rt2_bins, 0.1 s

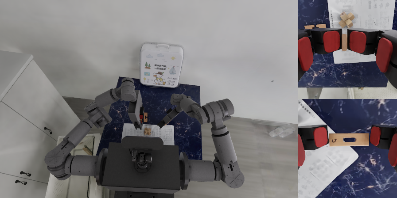R 452 -152 50, 17 20 -97, 70 -72 -2, 66. L 365 42 182, -5 -13 -99, -99 12 4, 2. Camera -156 -29 1333, 54 2 -84, 4 -100 1

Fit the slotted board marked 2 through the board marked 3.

0 135 144 130 129 128 151 123 128 128 128 128 128 128 255
